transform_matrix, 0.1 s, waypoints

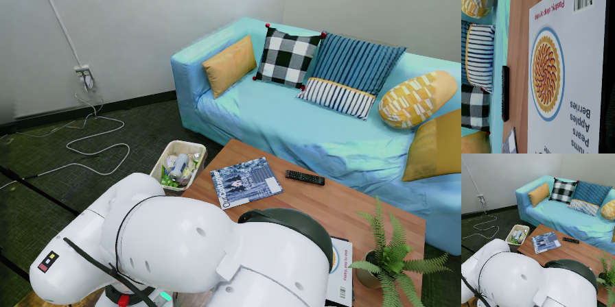R 235 -364 44, 83 41 -38, -35 -13 -93, 62. Camera -26 -309 887, 55 42 -73, 60 -80 -1
matrix: 0.430 -0.354 0.830 0.235 -0.902 -0.134 0.411 -0.364 -0.034 -0.925 -0.377 0.044; gripper: 0.062

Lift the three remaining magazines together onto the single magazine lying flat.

matrix: 0.431 -0.071 0.899 0.243 -0.902 -0.024 0.431 -0.368 -0.009 -0.997 -0.074 0.006
